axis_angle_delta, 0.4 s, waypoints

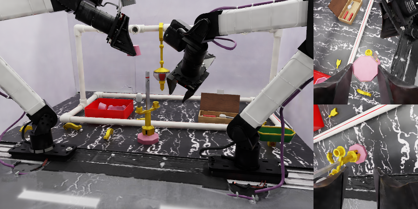R 149 -107 176, 62 18 -76, -26 -87 -42, 45. L 163 47 316, 31 -84 -45, -94 -33 -4, 45. Camera -589 -155 383, 94 15 -31, 16 -99 0

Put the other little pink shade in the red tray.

right position: -6.3 10.4 2.7; rotation: -0.51 -0.48 0.71 34.6; gripper: 4.6
left position: 11.9 8.3 -8.9; rotation: 0.10 0.10 0.99 36.2; gripper: 2.8
